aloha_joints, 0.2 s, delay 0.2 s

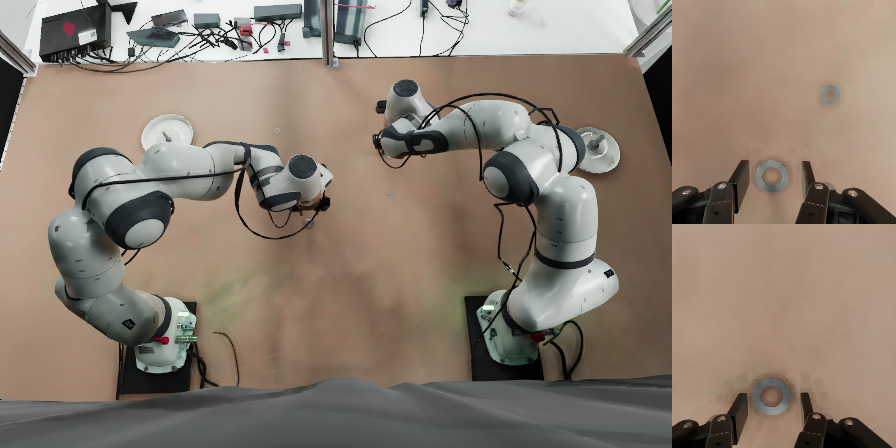R joints 22 40 8 -102 -9 141 34, 572 -204 23, 0 -1 -100, 0 -100 1, 48. L joints -32 25 -21 -125 21 148 -70, 336 82 53, 4 2 -100, 2 -100 -2, 47. Camera -143 -3 1309, 33 0 -95, -2 -100 -1
[-0.565, 0.435, -0.359, -2.185, 0.375, 2.577, -1.227, 0.54, 0.382, 0.698, 0.144, -1.774, -0.154, 2.469, 0.597, 0.55]

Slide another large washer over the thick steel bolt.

[-0.546, 0.568, -0.372, -1.957, 0.341, 2.461, -1.144, 0.35, 0.382, 0.697, 0.144, -1.775, -0.154, 2.469, 0.597, 0.55]
